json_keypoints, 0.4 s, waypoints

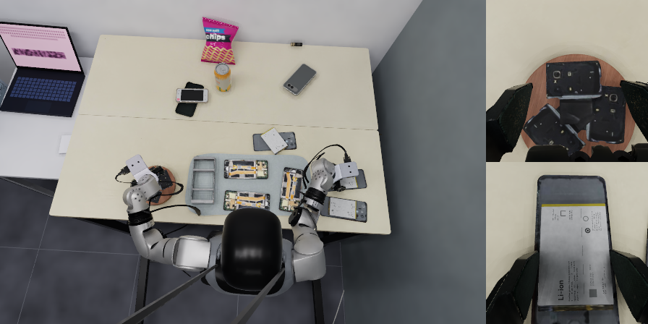R 302 -322 15, 9 -68 -73, -99 -16 2, 63. L 251 366 63, 45 36 -82, 61 -79 -1, 81. Camera -22 26 1009, 34 1 -94, 7 -100 1
{"right": {"points": [290.6, -240.5, 102.4, 342.9, -314.8, 13.6, 260.7, -328.3, 15.7]}, "left": {"points": [196.7, 322.5, 161.5, 281.6, 325.8, 62.9, 219.8, 405.2, 63.8]}}

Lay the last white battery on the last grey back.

{"right": {"points": [290.8, -239.5, 103.8, 337.7, -315.3, 16.0, 267.9, -327.3, 17.6]}, "left": {"points": [196.9, 322.4, 161.5, 282.1, 325.2, 62.9, 219.6, 405.6, 63.7]}}
